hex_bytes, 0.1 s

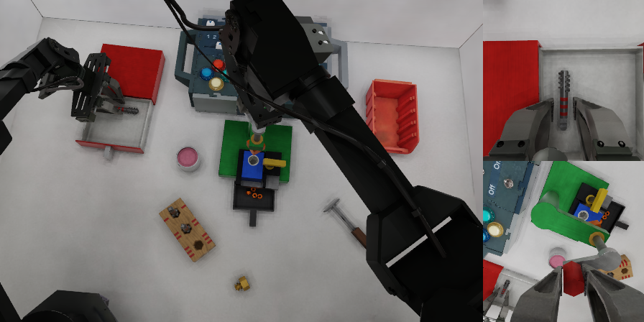R 17 506 254, 1 100 -1, 34 -1 -94, 18. L -279 745 361, 32 95 -3, -14 1 -99, 23. Camera 774, 1 96 29, 100 -1 0

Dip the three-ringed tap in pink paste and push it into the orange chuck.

800800800800800800FFF7FE80480C800800800B14
